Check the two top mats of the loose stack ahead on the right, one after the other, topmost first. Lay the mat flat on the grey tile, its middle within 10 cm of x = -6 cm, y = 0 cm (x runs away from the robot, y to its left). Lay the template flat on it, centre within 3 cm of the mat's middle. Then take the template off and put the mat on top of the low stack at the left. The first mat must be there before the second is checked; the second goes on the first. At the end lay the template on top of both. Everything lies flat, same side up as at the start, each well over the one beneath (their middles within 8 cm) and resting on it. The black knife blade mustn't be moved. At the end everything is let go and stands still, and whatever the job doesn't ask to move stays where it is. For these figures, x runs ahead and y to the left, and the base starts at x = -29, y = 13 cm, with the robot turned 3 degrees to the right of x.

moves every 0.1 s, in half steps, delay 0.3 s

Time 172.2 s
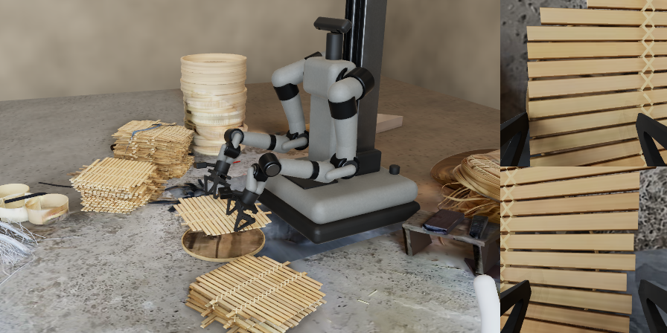C521 R461707702466586462457522587090e548662754 L485706645448585502467478592091e583660670

R525494452483492493500 L483494557518510506500 B513507518
R526492453484490493500 L479492555516510507500 B513507519
R525492452483490494500 L478492555518510509500 B513506519
R527494453484492492500 L478492555516510508500 B513506519
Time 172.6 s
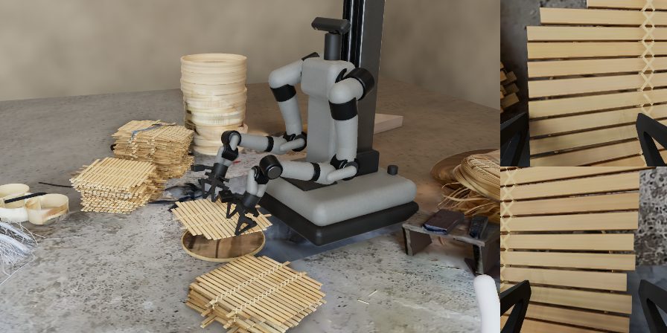C521 R460707694467586460454522586090e544662749 L485706638448585500464478590091e583660667

R529494454484492492500 L479492555516510508500 B513506518
R528492454483492494500 L478492555516510508500 B513507518
R527492453483492493500 L479494553516510508500 B513507518
R527490453483490493500 L479494553516510508500 B513507518
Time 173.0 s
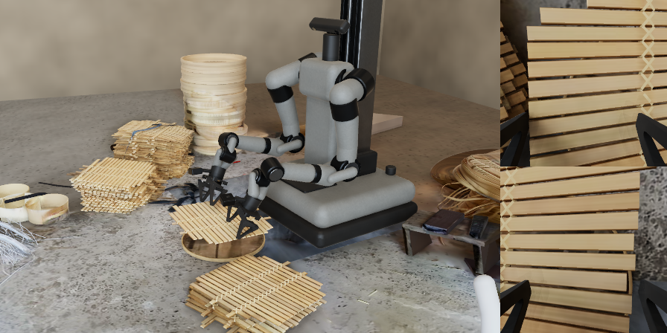C521 R459707686469586459450522584090e541662745 L486706632448585498460478589091e583660664

R527490453483490493500 L478494553516510509500 B513507518
R528490454484492491500 L476494554517510507500 B513507518
R528490454486492492500 L476494554517510507500 B510505513
R529492454485492494500 L474492553516510509500 B507503507
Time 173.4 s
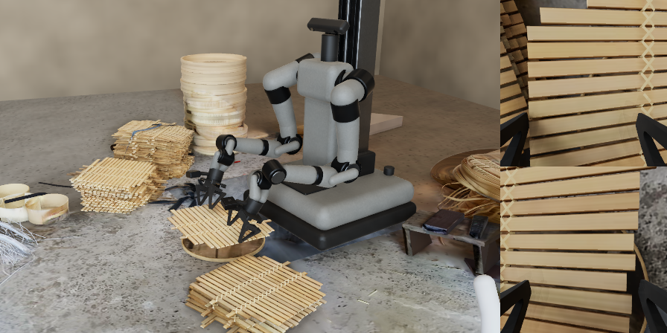C521 R458707679470586458447522582090e538662740 L488706625448585496457478587091e583660661

R531494456484492491500 L475492554516510509500
R531492456484490491500 L475492554516510509500
R529492455483490492500 L475494553516510509500
R531494456484492491500 L475494553516510509500
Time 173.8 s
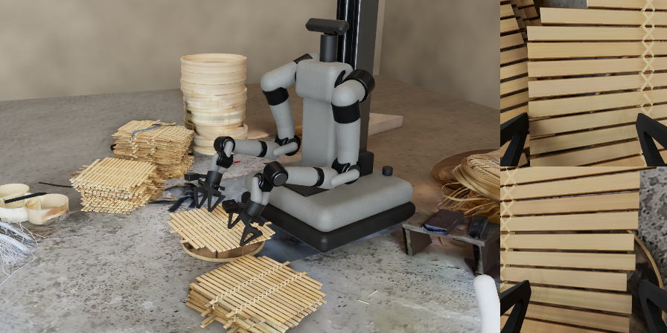C521 R458707673471586457445522580090e536662736 L489706620448585494454478586091e583660659

R537494441484490491500 L483494540516508509500
R544492425484488491500 L492496524517506508500
R554490395485486494500 L507496498517504510500
R559490379485486494500 L512494484517504510500
R570490355484484491500 L525494461516502509500
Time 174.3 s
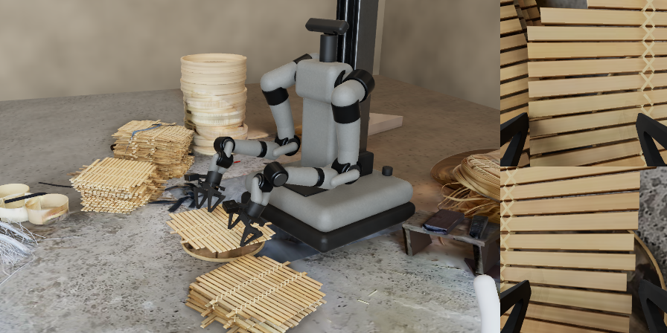C521 R458707671472586457444522580090e536662735 L490706618448585494453478586091e583660658

R572488344484482491500 L526494452516502509500
R556484382484486491500e505494444 L507496488516506509500e517494470
R535484434486492492500e504498475 L479496534514510511500e504498491
R526488462486494492500e498500499 L465498559516512512500e498502506
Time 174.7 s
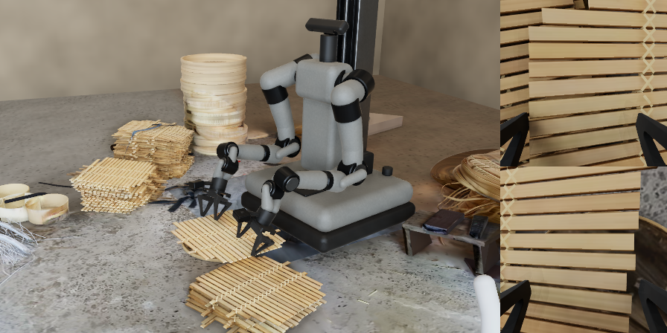C521 R465707654475586455440522577090e536662728 L499706603449585491449477583091e587660653

R551488413486488492500 L493500512516506509500
R554490413486486492500e495496474 L493498510514506511500e507496485
R548484426484488491500e494498485 L483498522514508511500e503498492
R547484411486490492500 L484494508516508515500
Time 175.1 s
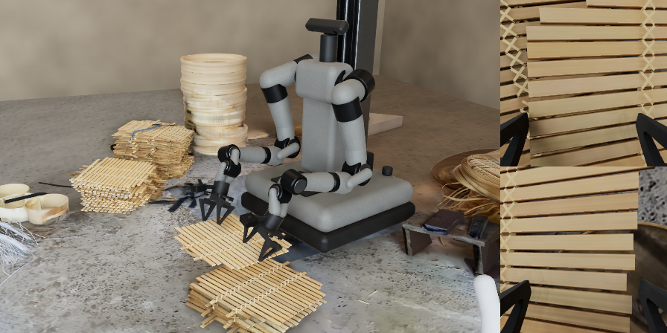C521 R467707646475586455439522576091e535661722 L503706596449586491447478582091e590658649

R550488415486488492500e492492471 L486496512516506512500e505496484
R571484380484484488500 L507498478513502510500
R571484363487484490500 L509496462515502514500
R590480332486480489500 L529500432514498511500
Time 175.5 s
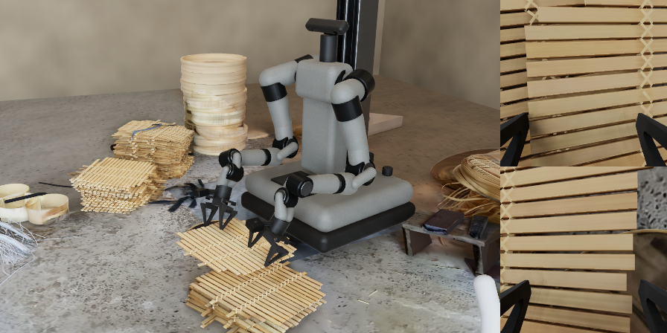C521 R471707637476586454436522574091e533659717 L509707588449586490445477581091e592657645

R582472331484482491500 L523496432513500512500
R577474338486484492500e505450396 L516498439515500514500
R582472339486484492500e506438392 L520498437513500512500
R575488364484486488500 L507514455510500513500
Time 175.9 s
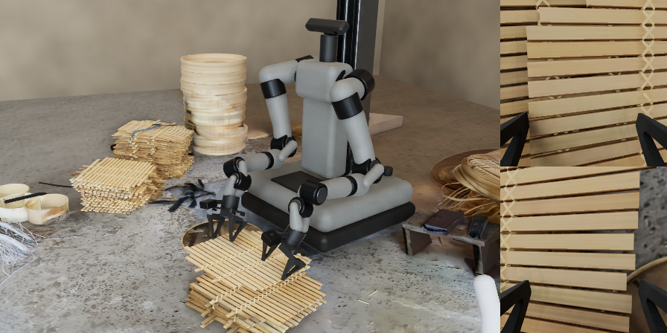C521 R480708617481586453432523569091e531654705 L520708570451586487440478577091e596653636

R563504390484488488500 L490530477512504514500
R546516432487490490500 L468540516514506515500
R541516456489492492500 L461540535513508512500
R529502465487494490500 L450526542512510514500
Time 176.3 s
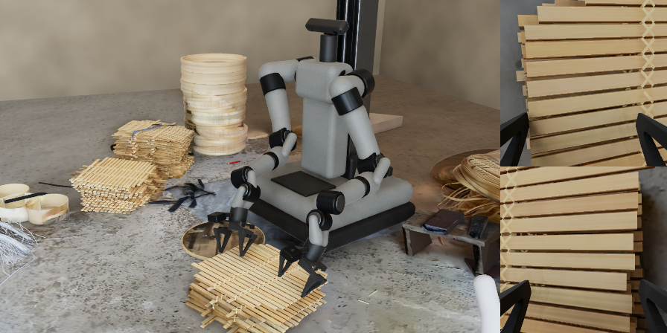C521 R488709594483585451427523564091e529645689 L531709551451586483436477573091e597646627

R531492469490494490500 L452516544513508512500
R520486477487494490500 L463502529512508514500
R508490489489496492500 L473498519512508514500
R502500504490496490500 L488498506510508513500
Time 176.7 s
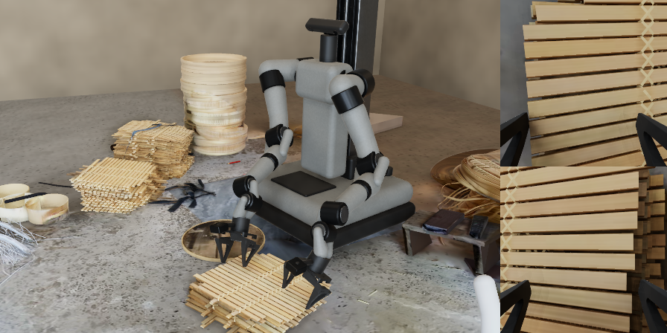C521 R489715592484585450426523563091e526641685 L534716549451586484435477573091e596645625

R492504517493496492500 L502496491507504508500
R487490523496498495500 L511476483504502505500
R479470524 L516458479
R482452544e531534531 L501444516502502501500
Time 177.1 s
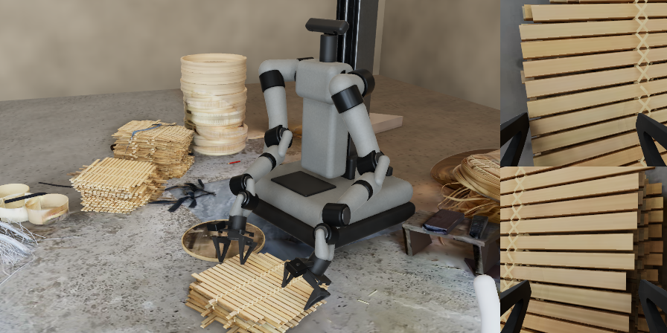C521 R488714592488583446426529560090e526642687 L533716550447584489439471574090e597644624

R482446567501504498500e544542541 L482438549502504501500
R481478601500506497500 L461470594503506500500
R493508572e518536552 L480506573e511530536
R493526588502504494500 L472520587507504500500
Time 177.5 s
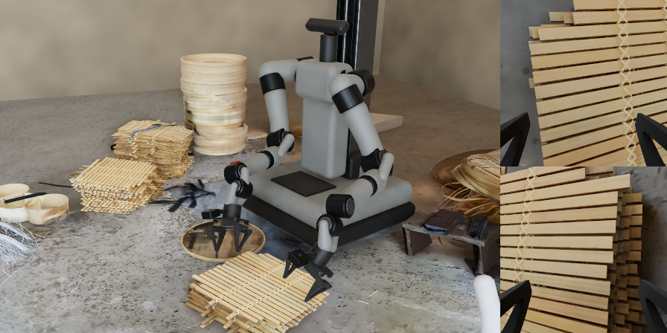C521 R483704598489582444426531560090e528647693 L532705549445583490441470575090e600643623

R496514555e507522540 L487510550e504522528
R494506528e497512528 L488502529e498514516
R505512504e490504513 L505508504e500504503
R485500549499502502500 L484506548501502498500
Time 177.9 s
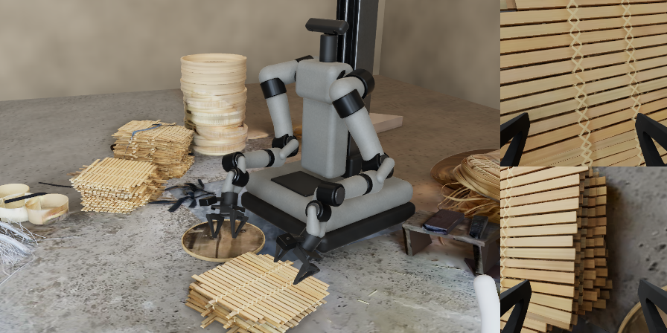C521 R480702613489582444428532562090e532654703 L526703564445583493445470578090e602648630

R470502603499506502500 L461504596501504498500
R466508635498508499500 L446508627503506500500
R476522637502506494500 L448514631506508499500
R478516631499504494500 L452510619501506498500
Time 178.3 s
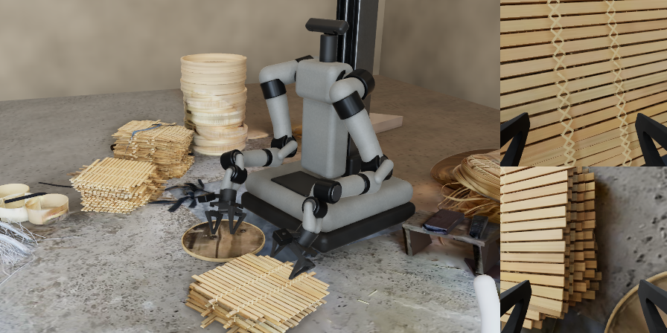C521 R478701620488581443429533562090e532656709 L523702570444583493446470578090e601651634

R474506626498504496500 L452506616501506498500
R473506628500506497500 L451506621503506500500e488522556
R478510629500506497500 L452508619501506498500e487518553
R477508626498504496500 L451506621503508500500
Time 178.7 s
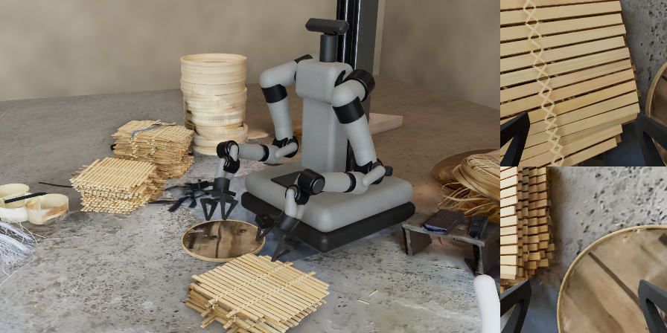C521 R470702646487581443433535565090e534661727 L511703595444583497450469581090e599658647

R479508627498504496500 L448502618502508501500
R478514621500504497500 L450508608500506500500
R479520617498504496500 L449514607500506500500
R485550586 L462548579
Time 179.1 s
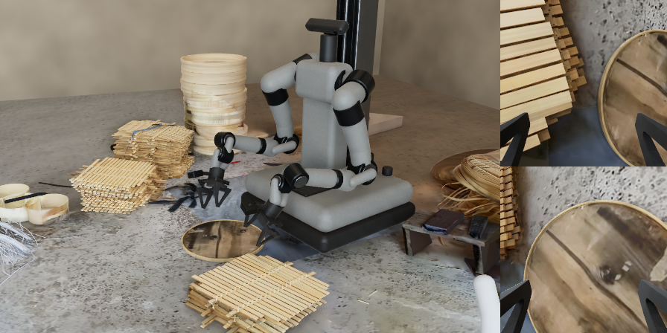C521 R463702672485580442437538568090e535661743 L501704620445583502456469584090e595661658

R490578560501502498500 L476580555e488504539
R505598526 L496598522e492504527
R506598512e492496514 L495594516
R504572498e488496509 L498570506
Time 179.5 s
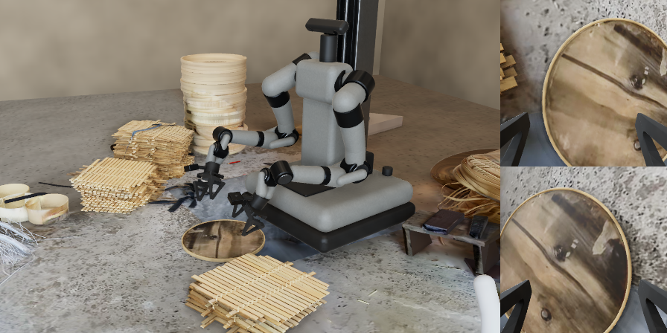C521 R457707693483579441440539570090e536658756 L491708640443582503460469586090e591662666

R499550504 L499550502
R493518500 L495520496
R493504500 L498510499
R498504503
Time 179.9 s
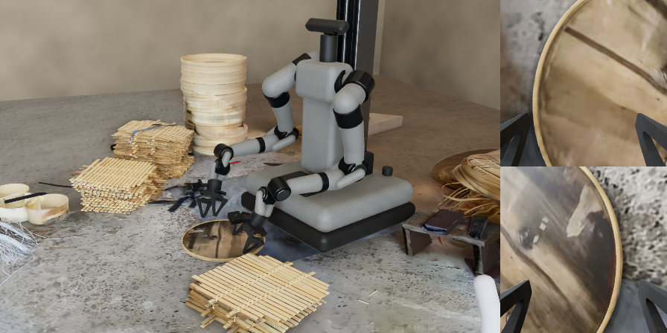C521 R460725695486580442442541570090e536657758 L491725643445583504459469586090e590662668

R498504503
R498504503
R498504503
R499504502
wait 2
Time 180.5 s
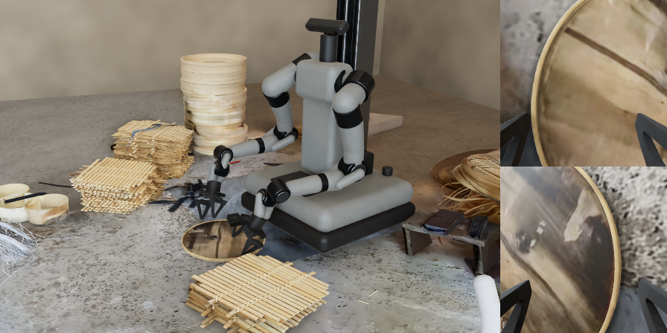C521 R459726695485580442441540570090e535657758 L490727643445583504459469586090e590662668

hold
R504502495 L504502495
R507504490 L508504493
R510506487498498499500 L510508490
R504508491 L509510494
R502510497 L504510498
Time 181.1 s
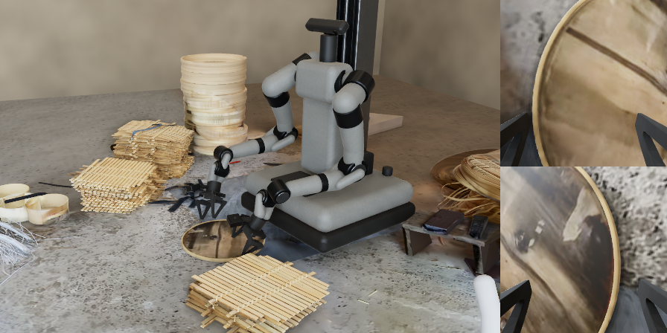C521 R459726694485580442441540570090e535657758 L490727642445583504459469586090e590662668

R501508498 L503510502
R504508495 L503512502
R502508497 L502510501
R501508496 L503512500
